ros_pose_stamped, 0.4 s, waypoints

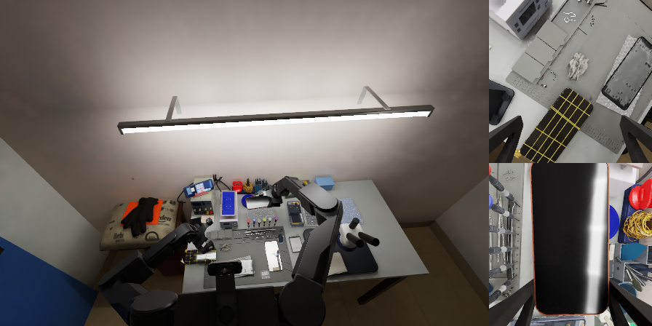R 578 -212 159, 18 40 -90, 97 7 23, 70. L 379 122 130, 13 -43 -89, -80 -58 16, 99. Camera -124 -50 1196, 70 -4 -72, -7 -100 -2
right_pose: {position: {x: 0.5778, y: -0.2122, z: 0.1589}, orientation: {x: -0.649, y: -0.727, z: -0.214, w: 0.065}}
right_gripper: {position: 0.0699}
left_pose: {position: {x: 0.3787, y: 0.1216, z: 0.1305}, orientation: {x: 0.875, y: -0.426, z: 0.156, w: 0.169}}
left_gripper: {position: 0.0989}

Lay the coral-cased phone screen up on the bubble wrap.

right_pose: {position: {x: 0.5860, y: -0.2248, z: 0.0839}, orientation: {x: -0.668, y: -0.716, z: -0.184, w: 0.085}}
right_gripper: {position: 0.0296}
left_pose: {position: {x: 0.3709, y: 0.1352, z: 0.1120}, orientation: {x: 0.835, y: -0.517, z: 0.123, w: 0.138}}
left_gripper: {position: 0.0998}
